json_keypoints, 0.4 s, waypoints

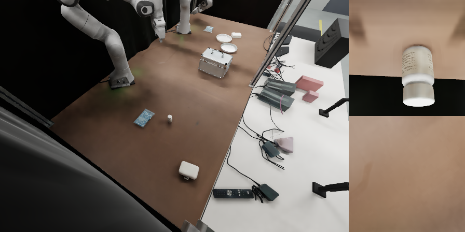R 196 -262 316, 0 2 -100, 82 -58 -1, 78. L -76 903 95, -84 -9 -53, 11 -99 0, 78. Camera 865 -1144 872, -28 48 -83, 85 52 2
{"right": {"points": [195.2, -264.9, 436.0, 155.9, -233.7, 316.5, 235.8, -290.4, 315.6]}, "left": {"points": [25.0, 913.9, 158.4, -70.5, 853.9, 94.6, -81.4, 951.3, 94.5]}}

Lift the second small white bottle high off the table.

{"left": {"points": [13.9, 913.1, 156.6, -81.9, 853.4, 92.7, -92.5, 950.9, 92.8]}}
